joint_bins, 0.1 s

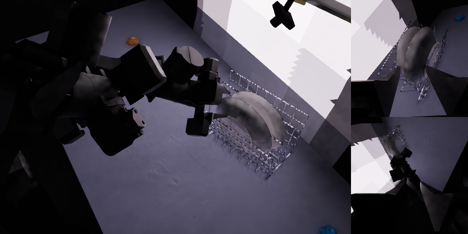R joints 30 87 120 -80 -2 129, 292 -74 378, 58 37 -73, -82 25 -52, 33. L joints -28 127 106 -12 -6 34, 567 -28 152, 79 -29 -54, -59 -62 -52, 55. Camera 159 -441 791, 34 54 -77, 84 -54 0

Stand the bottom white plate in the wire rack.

128 128 128 128 128 128 102 128 124 124 128 128 128 162
